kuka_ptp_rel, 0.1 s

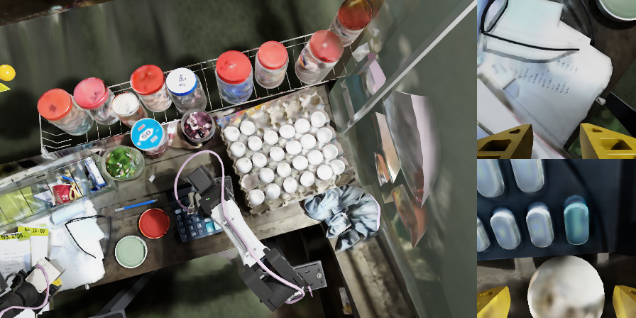R joints 26 110 70 -52 3 -60, 301 -177 30, -1 -6 -100, 100 -8 0, 65. L joints 13 71 61 -75 14 68, 209 320 167, 15 -22 -96, -82 -57 1, 30. Camera 350 -231 1235, 4 -1 -100, -24 -97 0

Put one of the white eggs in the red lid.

R: GRIP(60.4)
L: GRIP(30.2)
